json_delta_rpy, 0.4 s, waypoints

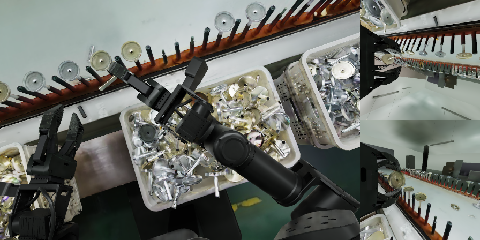R 436 -20 282, 78 54 -31, -19 -27 -95, 64. L 368 121 299, 89 -32 -32, 37 11 92, 46. Camera 200 -118 827, 11 -3 -99, -31 -95 -1

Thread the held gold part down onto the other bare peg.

{"right": {"position": {"x": 8.3, "y": -51.8, "z": -4.5}, "rotation": {"roll": -13.3, "pitch": -4.8, "yaw": -1.1}, "grip": 0.52}, "left": {"position": {"x": -7.1, "y": 17.8, "z": 27.8}, "rotation": {"roll": -3.9, "pitch": 11.9, "yaw": 0.4}, "grip": 0.49}}
